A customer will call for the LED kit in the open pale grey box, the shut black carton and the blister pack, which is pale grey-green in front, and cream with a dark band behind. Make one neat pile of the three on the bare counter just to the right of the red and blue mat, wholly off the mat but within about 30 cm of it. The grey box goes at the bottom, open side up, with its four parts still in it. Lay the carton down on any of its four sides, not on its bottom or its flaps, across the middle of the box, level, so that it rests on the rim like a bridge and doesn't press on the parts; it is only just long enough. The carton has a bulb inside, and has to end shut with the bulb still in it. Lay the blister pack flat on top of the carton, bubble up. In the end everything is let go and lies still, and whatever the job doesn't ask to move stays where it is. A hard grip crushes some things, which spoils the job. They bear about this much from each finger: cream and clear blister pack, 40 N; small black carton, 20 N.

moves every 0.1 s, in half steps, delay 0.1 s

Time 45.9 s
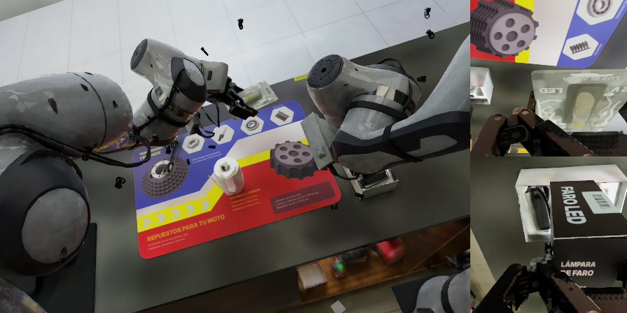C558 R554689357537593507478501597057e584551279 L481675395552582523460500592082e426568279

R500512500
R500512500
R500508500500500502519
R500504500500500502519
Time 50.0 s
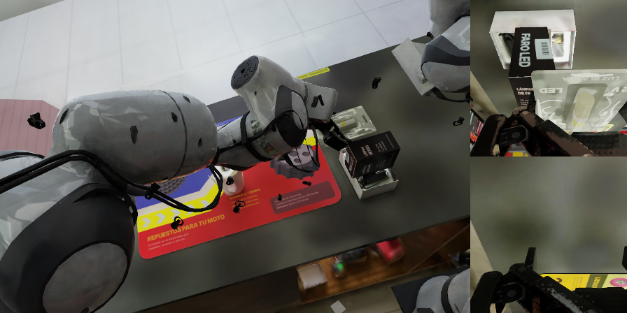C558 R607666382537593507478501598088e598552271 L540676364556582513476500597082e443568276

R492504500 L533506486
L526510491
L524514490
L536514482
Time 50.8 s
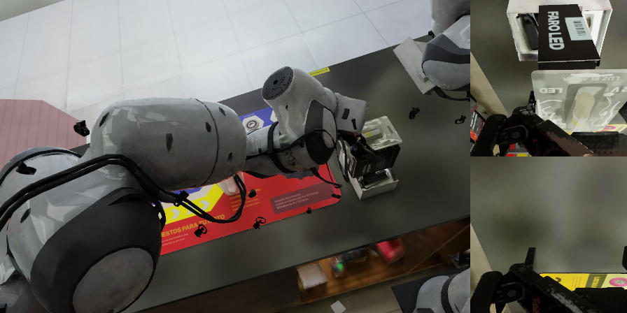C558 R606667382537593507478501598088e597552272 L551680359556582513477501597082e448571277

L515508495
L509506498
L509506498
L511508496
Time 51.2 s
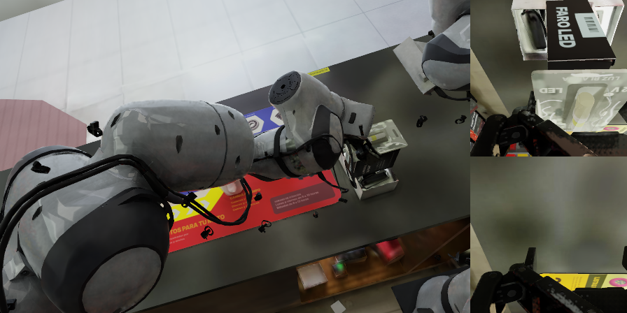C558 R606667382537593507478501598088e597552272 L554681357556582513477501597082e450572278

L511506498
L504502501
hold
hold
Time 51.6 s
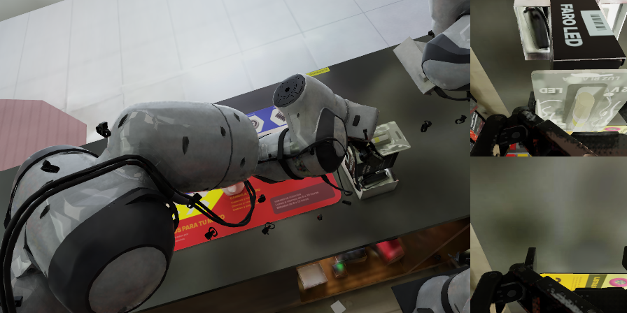C558 R606667382537593507478501598088e597552272 L555682357556582513477501597082e451573278

hold
hold
L500506502
L500512502
L500518502
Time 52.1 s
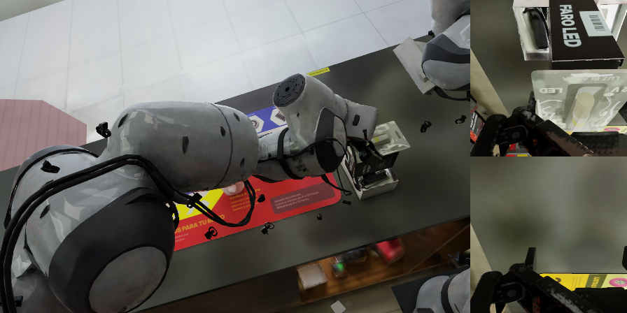C558 R606667382537593507478501598088e597552272 L555683357556582513477501597082e451573278

L501516504
L502512502
L502510500
L502506500500502498505
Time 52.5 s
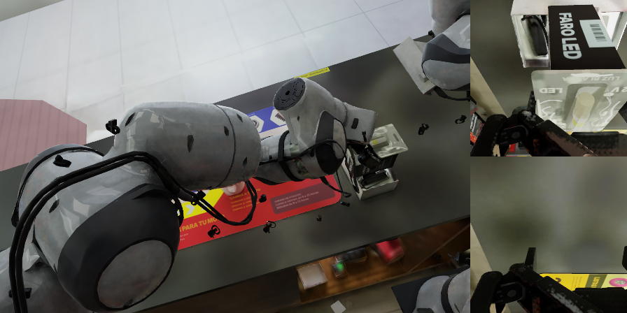C558 R606667382537593507478501598088e597552272 L555686357555582513477501597082e451574280

L502502500500502498505
L500500500500500498505
hold
hold
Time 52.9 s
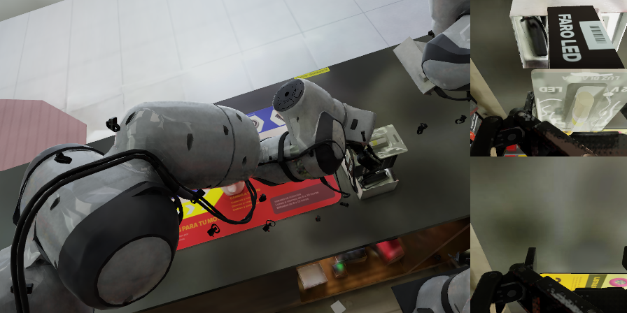C558 R606667382537593507478501598088e597552272 L555686357556582513477501597087e451575280

hold
hold
hold
hold
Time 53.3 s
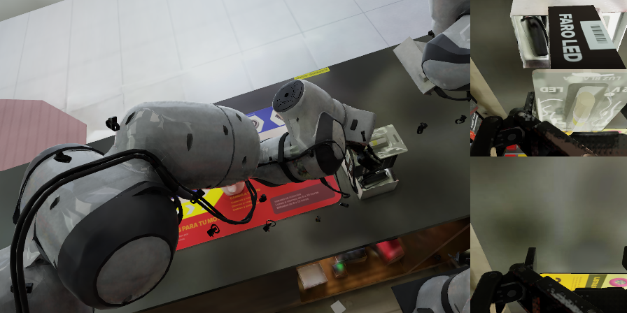C558 R606667382537593507478501598088e597552272 L555686357556582513477501597087e450574280

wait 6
L496480501
L492462500
L485446495
L479448492
L471450490
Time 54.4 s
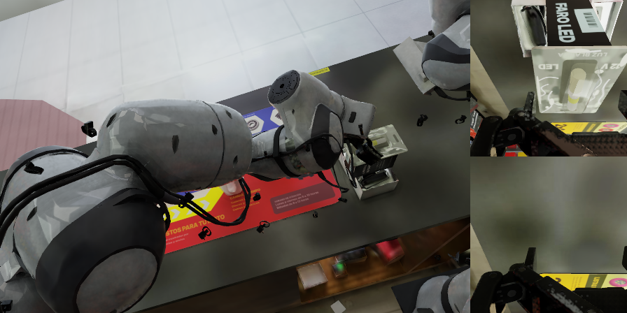C558 R606667382537593507478501598088e597552272 L553678357557581513477500597087e448571276

L467450490
L463446489
L465446489
L465448489
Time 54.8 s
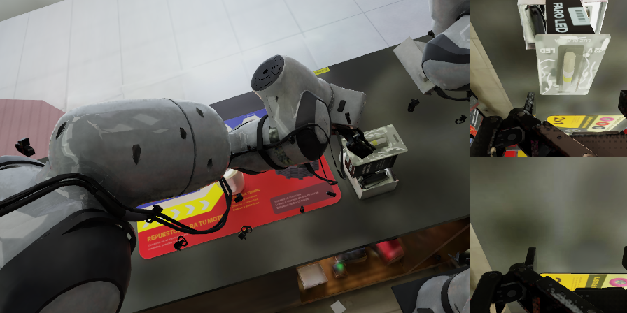C558 R606667382537593507478501598088e597552272 L547667356556582513477500597087e444564269

L466448487
L466448487
L467450490
L481472494
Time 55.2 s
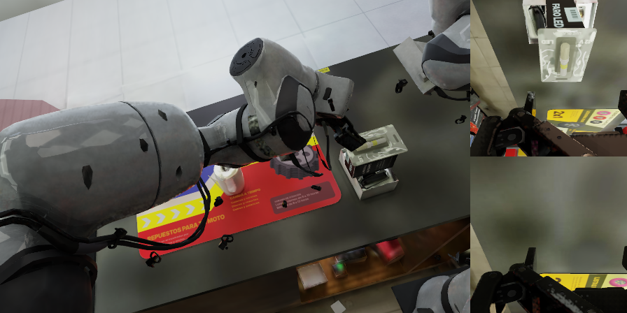C558 R606667382537593507478501598088e597552272 L539655354556582513477500597087e440559261

L493494497
L502506498
hold
hold
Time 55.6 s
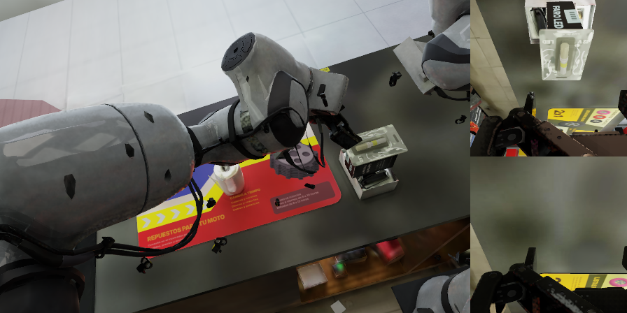C558 R606667382537593507478501598088e597552272 L538654354556582513477500597087e439558258

hold
hold
hold
hold
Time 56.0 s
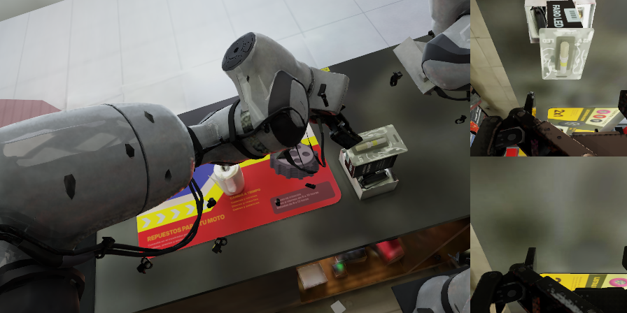C558 R606667382537593507478501598088e597552272 L539654354556582513477500597087e439558258

hold
hold
hold
hold
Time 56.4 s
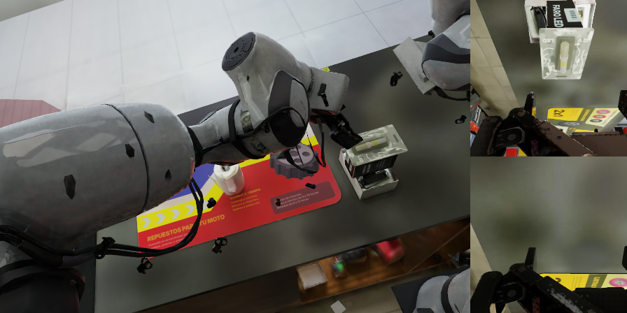C558 R606667382537593507478501598088e597552272 L539654354556582513477500597087e439558258

hold
hold
hold
hold
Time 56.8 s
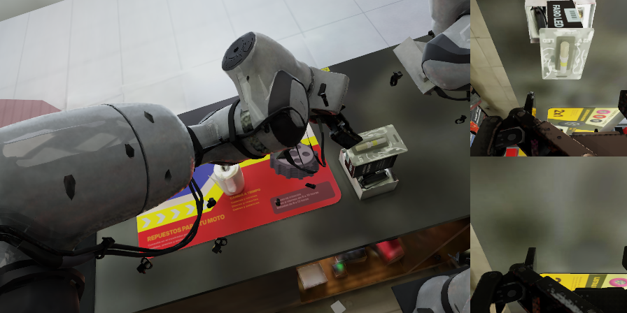C558 R606667382537593507478501598088e597552272 L539654354556582513477501597087e439558258

done
